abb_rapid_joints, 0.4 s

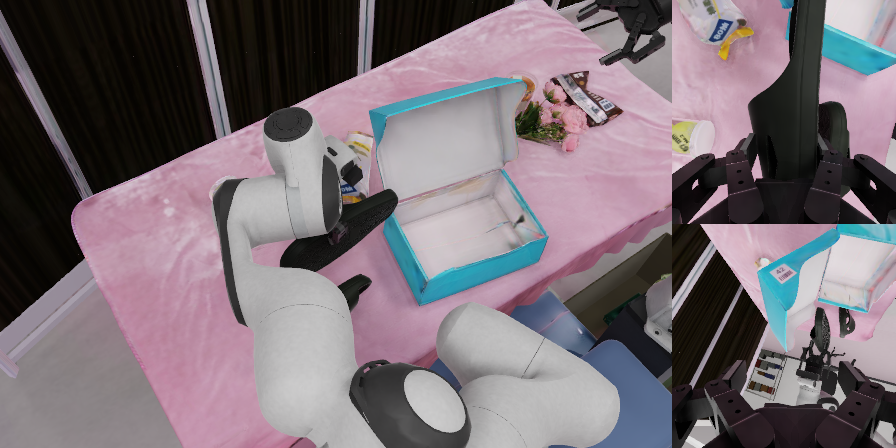R joints 7 -37 -25 -147 47 112 12, 405 -213 420, 30 79 -53, -94 16 -29, 85. L joints 114 57 -102 -143 52 116 7, 426 326 205, 4 -17 -98, -97 -23 0, 50. Camera -154 637 1213, 48 -28 -84, -51 -86 0
T_ROB_R: MoveAbsJ [7.1,-37.0,-25.2,-147.2,47.0,111.9,11.6], vmax, fine, tool0;
T_ROB_R: g_MoveTo 84.7;
T_ROB_L: MoveAbsJ [114.2,56.8,-102.1,-143.1,51.8,115.5,7.2], vmax, fine, tool0;
T_ROB_L: g_MoveTo 49.7;

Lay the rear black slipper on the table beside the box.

T_ROB_R: g_MoveTo 84.8;
T_ROB_L: MoveAbsJ [114.4,59.4,-95.1,-140.1,54.6,116.2,15.1], vmax, fine, tool0;
T_ROB_L: g_MoveTo 10.5;
